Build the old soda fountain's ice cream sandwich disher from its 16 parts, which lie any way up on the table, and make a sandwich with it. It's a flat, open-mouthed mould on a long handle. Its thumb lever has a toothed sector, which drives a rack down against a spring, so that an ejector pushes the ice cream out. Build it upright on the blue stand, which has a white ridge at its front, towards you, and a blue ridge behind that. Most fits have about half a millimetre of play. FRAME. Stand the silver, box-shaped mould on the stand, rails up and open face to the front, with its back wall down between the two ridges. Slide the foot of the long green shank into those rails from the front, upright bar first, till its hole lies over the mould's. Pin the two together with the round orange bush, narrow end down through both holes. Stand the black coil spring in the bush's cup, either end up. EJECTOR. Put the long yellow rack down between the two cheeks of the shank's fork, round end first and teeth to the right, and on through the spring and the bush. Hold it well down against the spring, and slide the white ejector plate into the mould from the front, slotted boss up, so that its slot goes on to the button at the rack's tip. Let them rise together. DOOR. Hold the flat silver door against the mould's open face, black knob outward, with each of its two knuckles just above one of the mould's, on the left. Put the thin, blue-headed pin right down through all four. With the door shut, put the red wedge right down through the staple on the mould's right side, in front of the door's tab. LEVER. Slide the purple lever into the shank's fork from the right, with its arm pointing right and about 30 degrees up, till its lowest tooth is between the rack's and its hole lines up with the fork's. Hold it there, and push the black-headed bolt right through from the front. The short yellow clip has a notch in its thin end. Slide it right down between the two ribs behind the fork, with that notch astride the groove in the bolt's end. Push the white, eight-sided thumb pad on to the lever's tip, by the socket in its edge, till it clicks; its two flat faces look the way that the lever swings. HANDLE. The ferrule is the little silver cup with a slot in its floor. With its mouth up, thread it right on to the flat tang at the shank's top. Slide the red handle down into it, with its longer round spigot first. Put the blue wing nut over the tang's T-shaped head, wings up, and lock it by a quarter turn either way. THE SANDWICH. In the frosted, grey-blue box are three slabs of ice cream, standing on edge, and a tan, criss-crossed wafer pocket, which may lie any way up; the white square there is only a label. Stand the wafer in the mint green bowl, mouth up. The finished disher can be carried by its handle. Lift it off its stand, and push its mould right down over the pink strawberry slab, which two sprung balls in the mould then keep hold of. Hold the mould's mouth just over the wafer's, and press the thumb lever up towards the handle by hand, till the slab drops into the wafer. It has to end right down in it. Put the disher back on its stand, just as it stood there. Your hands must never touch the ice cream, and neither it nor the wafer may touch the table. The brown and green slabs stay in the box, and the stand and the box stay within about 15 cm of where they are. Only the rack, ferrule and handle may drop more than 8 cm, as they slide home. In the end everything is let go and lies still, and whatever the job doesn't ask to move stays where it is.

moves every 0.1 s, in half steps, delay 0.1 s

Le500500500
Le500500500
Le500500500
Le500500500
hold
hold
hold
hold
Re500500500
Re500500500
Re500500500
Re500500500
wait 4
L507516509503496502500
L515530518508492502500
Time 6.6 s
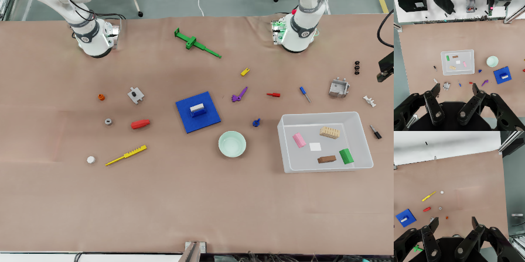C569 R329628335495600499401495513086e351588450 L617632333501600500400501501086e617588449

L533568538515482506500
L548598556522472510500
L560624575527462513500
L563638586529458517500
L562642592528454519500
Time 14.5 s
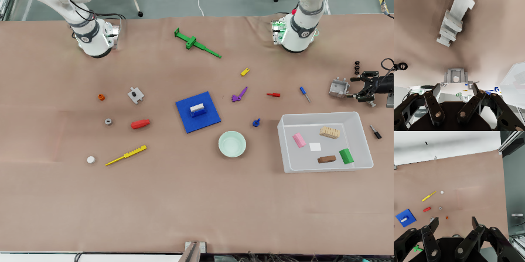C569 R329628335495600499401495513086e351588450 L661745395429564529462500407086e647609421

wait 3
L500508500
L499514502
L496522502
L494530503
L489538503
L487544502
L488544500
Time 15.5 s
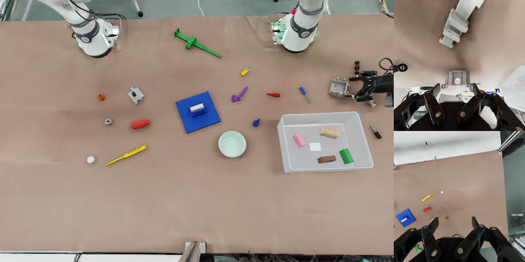C569 R329628335495600499401495513086e351588450 L661747396430565528463501407086e648610420

L489544498
L493534496501502503460
L496526495501502503460
L499520495501502503460
L500518493501502503460
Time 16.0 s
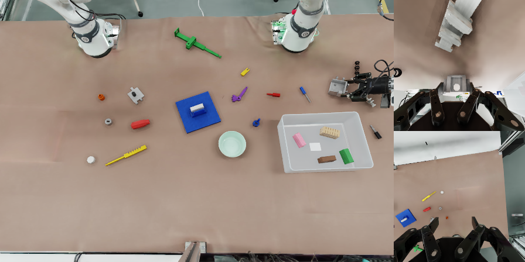C569 R329628335495600499401495513086e351588450 L660751397430565529463501407070e648611419

L500518493501502503460
L500518493501502503460
L500518493
L500518493
L500518493
L500518493
L500518493
L500518493
L500518493
L500518493
L500518493
L500518493
L500518493
L500518493
L500518493
L500518493
L500518493
L500518493
L500518493
R516510500 L500512493
R534520501 L500508493
R575544502 L495490492
R610564502 L491470492502504501490
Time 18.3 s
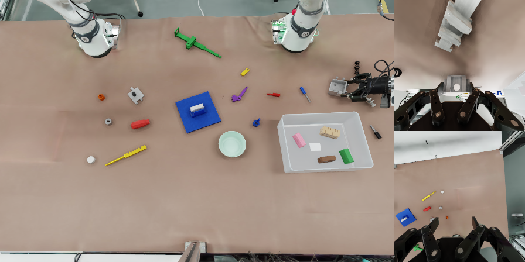C569 R332631335495600500401495512086e351587450 L660751397429565529463501407070e647611419

R641582509 L472448488508510495490
R657590518 L455424485512516488490
R660592524 L435410485517524480490
R657590525 L420404490521528473490
R653590525 L417410500520528470490
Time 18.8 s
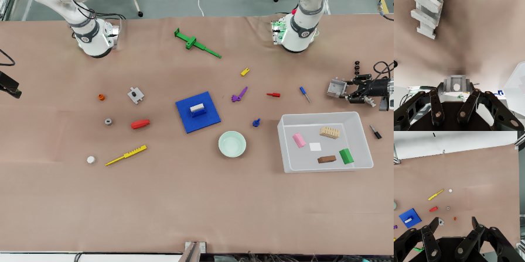C569 R362648334495600501401495512086e355587452 L653744392436567537456507411070e641607421

R650590521 L422420507517526471490
R650590521506510494500 L430434512515524471490
R652590518513514489500 L439444513513524470490
R654592510527522479500 L440448511509524468490
R660594501538526471500 L439450508509524466490
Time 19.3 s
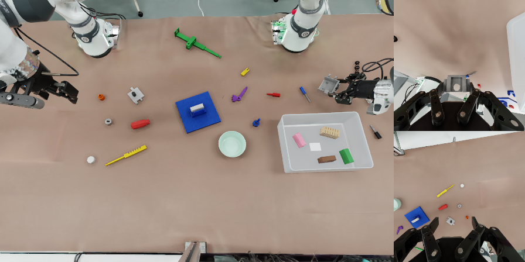C569 R392665340499600506401498516086e359589448 L637734389453572551445521419070e629599427

R660594492545530466500 L430450505504526461490
R664592490551532465500 L423448501503528460490
R666588491554534464500 L417448500499528458490
R669586493556534463500 L413450498496530456490
R670582495556532463500 L413454498491530455490
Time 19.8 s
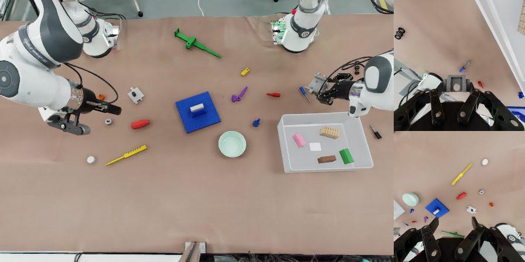C569 R422685341525591533408512536086e364598429 L620728387477578559438535430070e620594434

R671578496556532463500 L411456497489530456490
R671578496555532465500 L411460494486528457490
R670576498555532465500 L408464490481528457490
R671576496555530465500 L401468486476530458490
R671576494556532463500 L395470485472530458490
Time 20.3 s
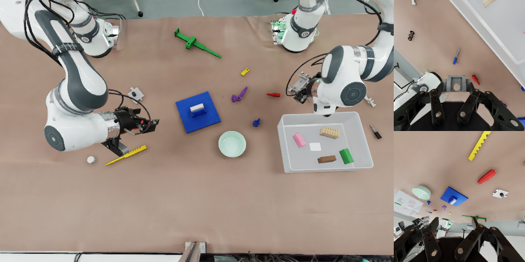C569 R453703343552567553420516558086e370616409 L598724385506584554435545438070e611591440

R668576487554532464500 L379472480466532459490
R664576485551532465500 L367472473461534461490
R649566483546528469500 L354472465453536465490
R637556483542526472500 L342474458451536469490
R613540481535522476500 L333480453447534476490
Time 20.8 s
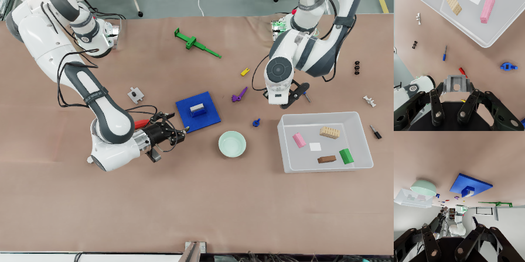C569 R481719345573536558435510575086e375638396 L570722383533590530431544443070e602591443

R594528479530520481500 L328488450447534480490
R571514477523516485500 L321498446447532487490
R555504477518514490500 L316504445448532493490
R545498478514512492500 L314506446449530500490
R541496482511510493500 L314504446451530504490
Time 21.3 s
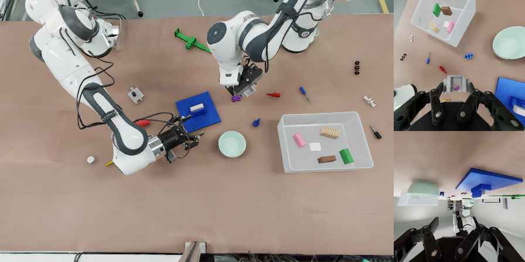C569 R492726344580522556441505581086e379653393 L537722379540591492421530447070e592594443

R534496485510508494500 L326502449455526509490
R530496485510508494500 L338498451459524511490
R524494486508508495500 L358494454465520512490
R520490486506506497500 L373492455470518512490
R515488486505506499500 L385488458472516512490
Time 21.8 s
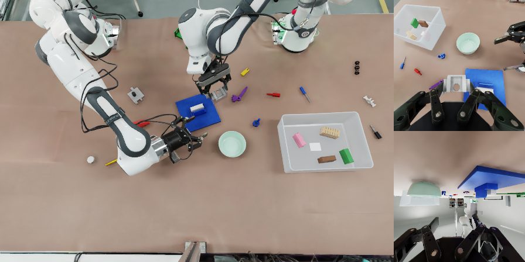C569 R495727344581519556443504582086e380657393 L509725376529590468411514457070e582600440

R514488488504506498500 L392488459474514513490
R513488489504504498500 L403490464475512511490
R513488489504504498500 L411492466478510510490
R513488489504504498500 L430498468482506508490
R512490491505504499500 L444502469483504506490
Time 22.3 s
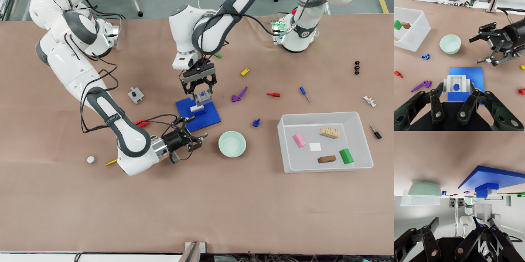C569 R495727343581519555443504582086e380657393 L494726374520589458407504464070e576603438

R514490492505504499500 L461502468486502504490
R514490492505504499500 L472502469486502504490
R514490492505504499500 L478496471487500502490
R512490491504504498500 L480492472487500502490
R512490491504504498500 L480486474487500502490
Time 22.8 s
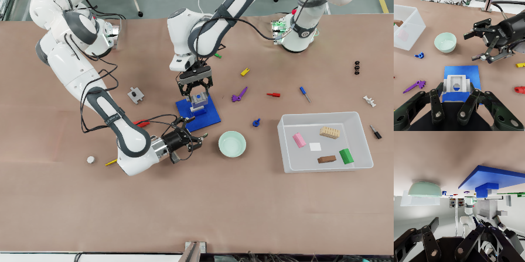C569 R496727343581518555443504582086e380657393 L492729373519588457406503465070e574605437

R511492493 L477484475487500502490
R510494492 L479482476487500502490
R510494492 L479482476487500502490
R510494492 L480482474487500502490
R509494493 L480482474487500502490
R510492494 L480482474487500502490
R508494495 L482486480490500501490
R508496495 L488492488493500500490
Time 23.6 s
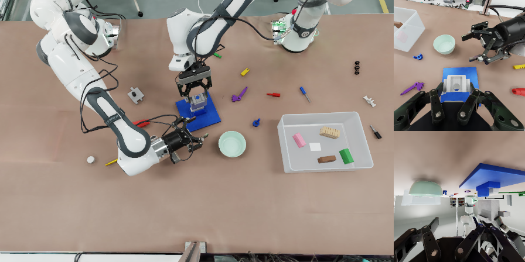C569 R496726343582518555444504583086e380658393 L490727371517587454406500465070e574606437

R508496495 L494498494
R506496494
R506496494 L502500497
R506496494 L503500495
R505498496 L503498495
R506498497 L504498498
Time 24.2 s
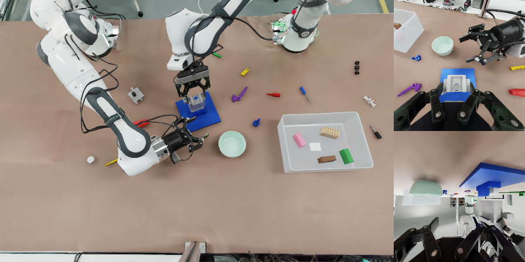C569 R496726343582518555444504583086e380658393 L489727370517586453406499465070e573606437

R506498497
R506496497
R505496496
R505496496
R505496496 L503500499
R505496496 L503502499
R505496496 L502504501
R504498498 L502508501
L502510501
L502510501501498498490
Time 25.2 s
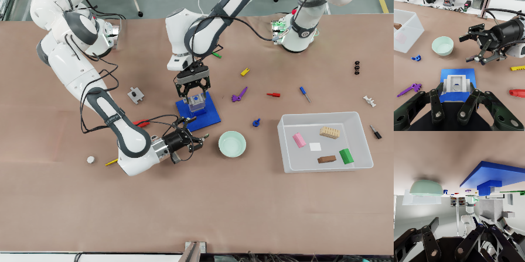C569 R497726342582517554444503583086e380658393 L489728370517586452406500465070e573607437

L502510501
L502510501
L500508500
L500506500
L500504500
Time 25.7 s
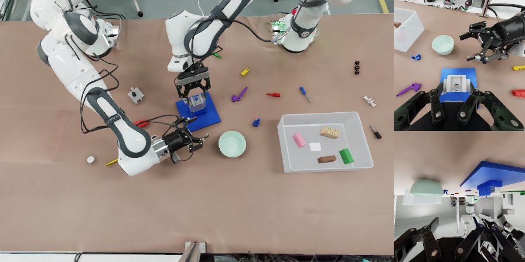C569 R497726342582517554445503583086e380658393 L490730370518586453406500465070e572607437

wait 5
L501504498
L500506500
L500510500
L500512500
L498514499
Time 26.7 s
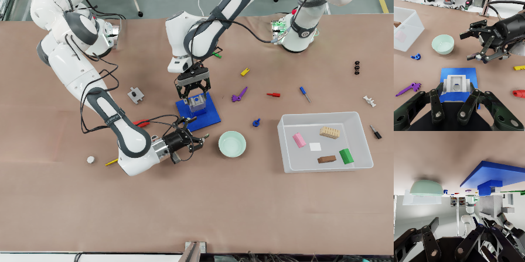C569 R497726342582517554445503583086e380658393 L490731370519586453407500464070e572608436

L498516499
L498516499
L498514499
L498514499
L497512498
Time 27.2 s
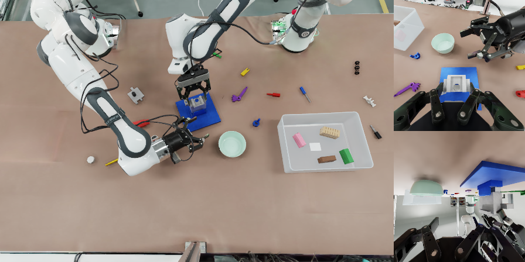C569 R497726342582517554445503583086e380658393 L490733370519586453407501464070e571609436

L497508498
L497506498
L497506498
L498504499
L498504499
L498504499
L498504499
L498504499
hold
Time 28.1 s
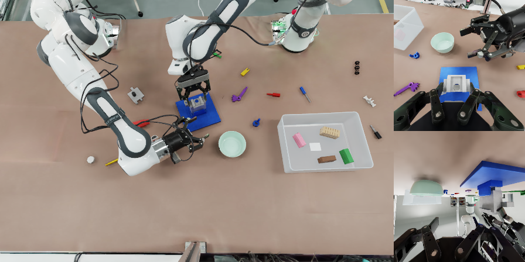C569 R497726342582517554445503583086e380658393 L490734370519586453407501464070e570610435

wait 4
L502500501502500501490
L502502501
L502506501
L502508501
L502512501
L502514501
L502516501
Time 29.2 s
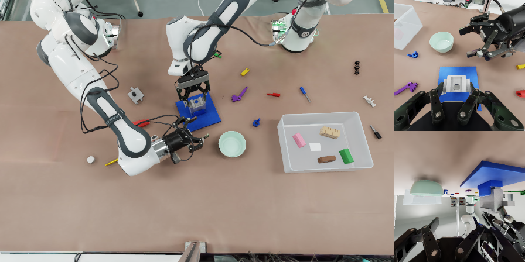C569 R497726342582517554445503583086e380658393 L489735370518586453407501464070e570610435

L500514500
L500512500
L500508500
hold
hold
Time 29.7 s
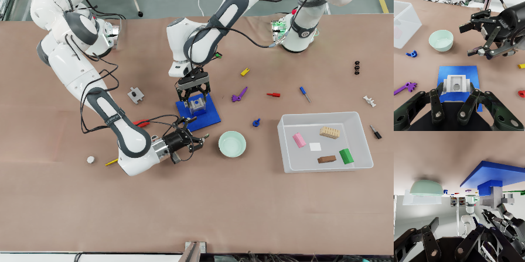C569 R497726342582517554445503583086e380658393 L489737370518586453407500464070e569611435

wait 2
L500502500500500500514
L500500500500500500514
L500500500500500500514
L500500500500500500511
hold
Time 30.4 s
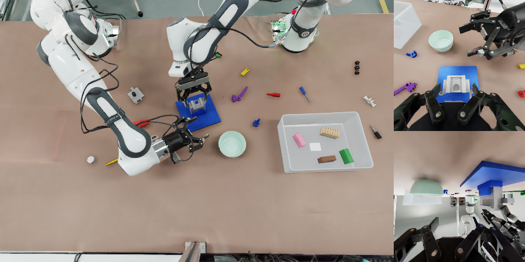C569 R497726342582517554445503583086e380658393 L489737370518586453407500464084e570610435

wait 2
L500496504
L498492508
L495478520503504499500
L492464533504508498500
L490456552505520496500
L495450567508532491500
L503452585510546487494
L511456599512556484494
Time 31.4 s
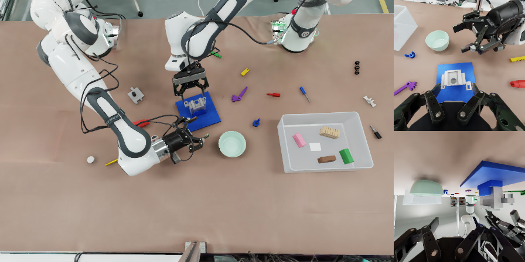C569 R497726342582517554445503583086e380658393 L485732376513587452403502476084e571608437

L514460622514574480488
L518462638516588477493
L518466659520604474486
L521468670521614473492
L524476676522616471485
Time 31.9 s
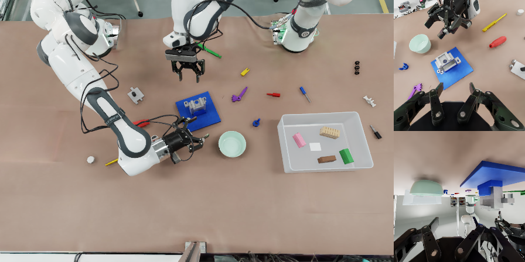C569 R497726342582517554445503583086e380658393 L480728401498590457407514534065e577601444

L525482675522616471492
L525492670522614471486
L521500665521614473493
L518512663521616473493
L515520664521616473500
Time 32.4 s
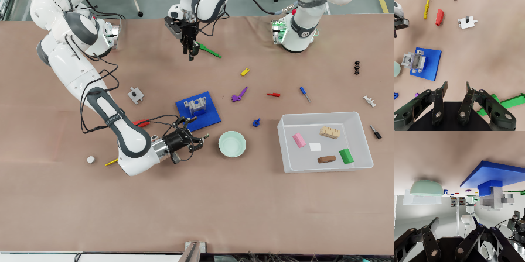C569 R497726342582517554445503583086e380658393 L479728434488596475460518590050e582596450

L513530663521616473500
L506538664522612474500
L502546647522600474500
L500550630522586474500
L496540597521566480500
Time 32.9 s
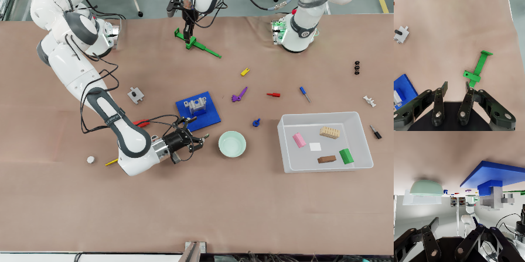C569 R497726342582517554445503583086e380658393 L480733463492599490531512594050e579598449

L492532577519550483500
L494522554514534488500
L496512539512524488500
L497506528508516491500
L500500523505512491500
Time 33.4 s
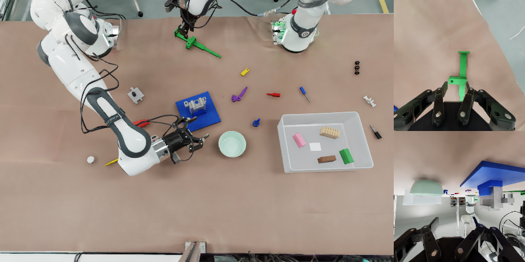C569 R497726342582517554445503583086e380658393 L478738472496600499551503586050e573603444

L501498519504508493500
L503498515503506495500
L504496514503506495500
L504498514503506495500
L505498512503506495500
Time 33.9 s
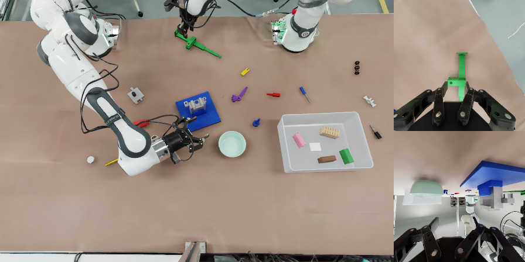C569 R497726342582517554445503583086e380658393 L478738472497600499553503585050e572604443

L505498512503504495500
L505498512503504495500
L505498512503504495500
L505498512503504495500
L505498512503504495500
L505498512503504495500
L502498513505504496500
L500498512505502496500
L500498507
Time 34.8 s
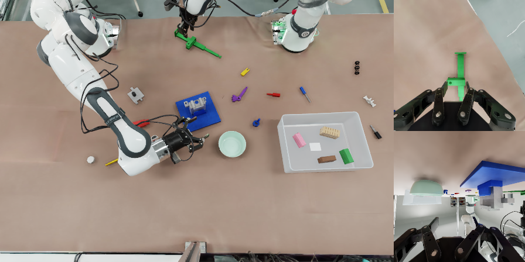C569 R497726342582517554445503583086e380658393 L478738473498600499555502584050e572604443

L501500505
L501500505
L501500505
L501498505
L502498504
L502498504
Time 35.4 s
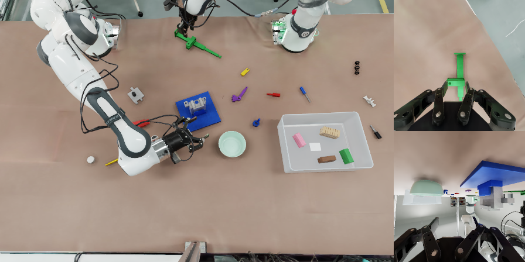C569 R497726342582517554445503583086e380658393 L478738474499600500555501584050e572604443

hold
hold
hold
hold
hold
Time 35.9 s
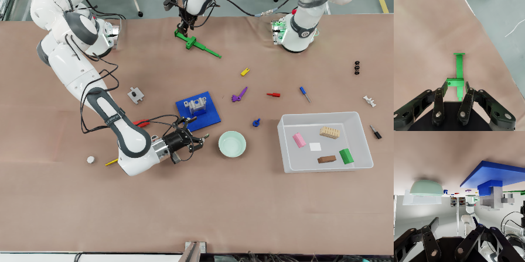C569 R497726342582517554445503583086e380658393 L479738474499600501555500584050e572604443

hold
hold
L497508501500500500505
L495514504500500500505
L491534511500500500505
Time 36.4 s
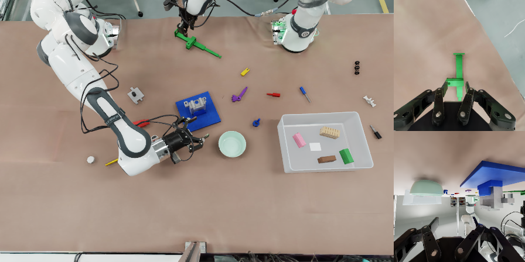C569 R497726342582517554445503583086e380658393 L479738474500600501555499584055e571605443

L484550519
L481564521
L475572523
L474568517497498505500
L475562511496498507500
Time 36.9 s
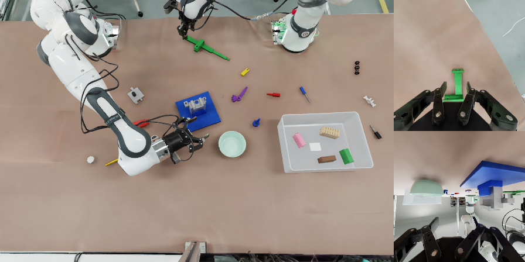C569 R497726342582517554445503583086e380658393 L478747479502600503555496583055e566609442

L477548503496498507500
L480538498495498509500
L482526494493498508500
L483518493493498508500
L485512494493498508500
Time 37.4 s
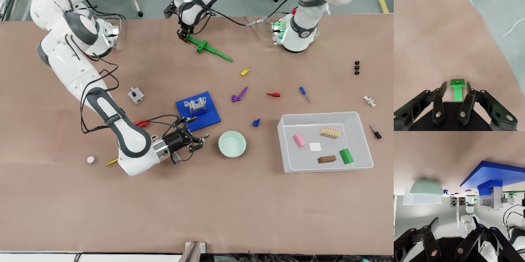C569 R497726342582517554445503583086e380658393 L477753480502600503555496583055e562614441

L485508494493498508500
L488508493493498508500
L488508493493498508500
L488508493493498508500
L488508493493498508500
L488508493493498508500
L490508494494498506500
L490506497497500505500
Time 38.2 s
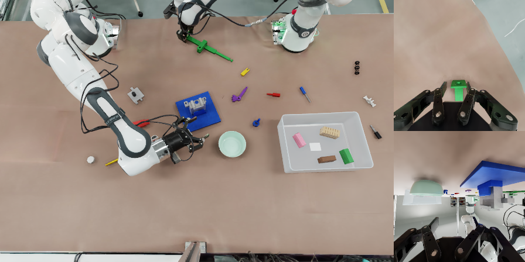C569 R497726342582517554445503583086e380658393 L476754479501600502555498584055e561614442

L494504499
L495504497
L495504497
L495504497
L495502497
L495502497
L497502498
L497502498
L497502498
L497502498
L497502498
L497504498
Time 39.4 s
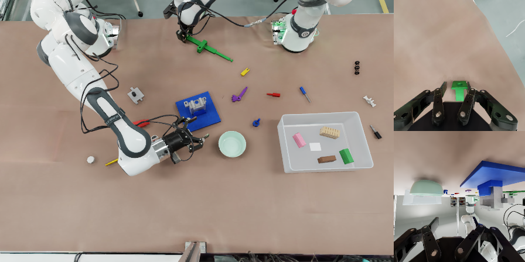C569 R497726342582517554445503583086e380658393 L476754479500600501555499583055e561614442

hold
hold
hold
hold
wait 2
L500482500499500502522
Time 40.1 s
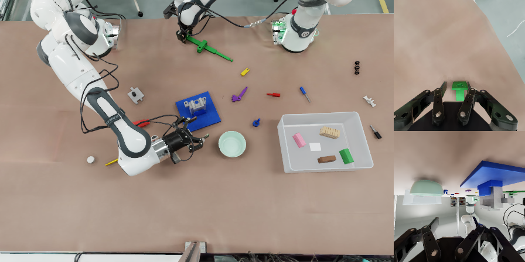C569 R497726342582517554445503583086e380658393 L475755479499600501555499584055e561615442

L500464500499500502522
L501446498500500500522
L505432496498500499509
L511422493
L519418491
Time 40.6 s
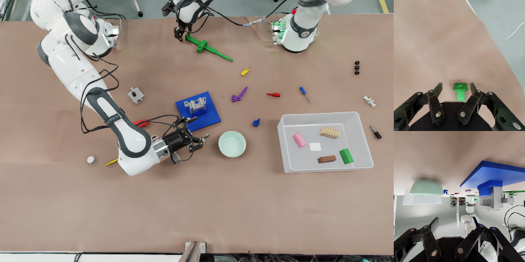C569 R497726342582517554445503583086e380658393 L472750480497600501555501584077e562613442

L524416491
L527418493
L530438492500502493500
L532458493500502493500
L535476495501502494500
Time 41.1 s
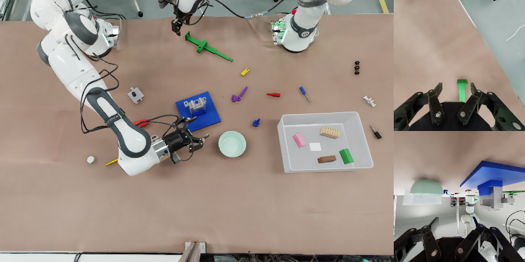C569 R497726342582517554445503583086e380658393 L471739479496600500554502584077e566609443

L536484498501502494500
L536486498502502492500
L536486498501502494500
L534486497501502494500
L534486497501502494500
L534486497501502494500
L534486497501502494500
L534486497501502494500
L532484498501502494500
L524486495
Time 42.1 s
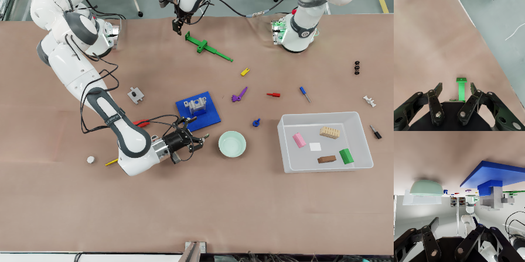C569 R497726342582517554445503583086e380658393 L474738479498600501554500584077e568607444

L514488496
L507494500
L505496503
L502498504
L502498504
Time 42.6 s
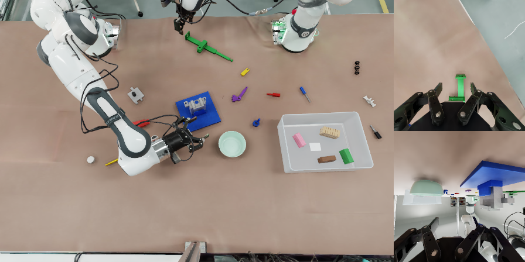C569 R497726342582517554445503583086e380658393 L475737478499600500554500584077e569605444

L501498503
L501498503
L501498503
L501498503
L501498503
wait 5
